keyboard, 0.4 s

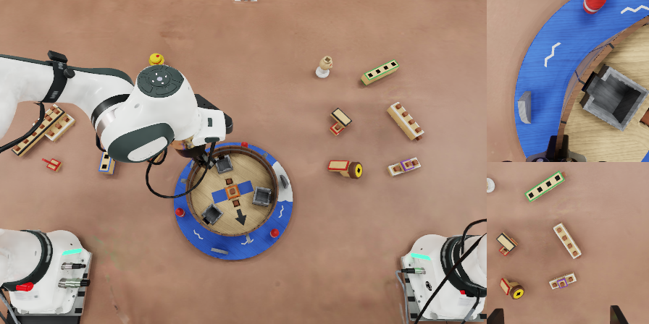R 534 355 489, -4 99 -15, 100 3 -5, 88. L -121 727 249, 4 100 -5, 76 -6 -65, 6. Camera 849, 0 95 32, 100 0 0

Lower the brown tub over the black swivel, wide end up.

L> a1 x6
